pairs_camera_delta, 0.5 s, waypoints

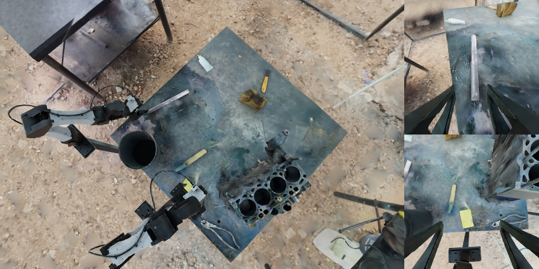R -37 250 906, 35 -18 92, 71 70 -13, 98. L -322 -153 1198, 71 -31 64, 50 85 -14, 55. Camera 1249, 0 -16 -99

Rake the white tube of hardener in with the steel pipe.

R: position x=+0 y=+0 z=+0 | L: position x=+10 y=+9 z=+19 rotation rx=+0.2 ry=+0.3 rz=+0.7 grip=-1
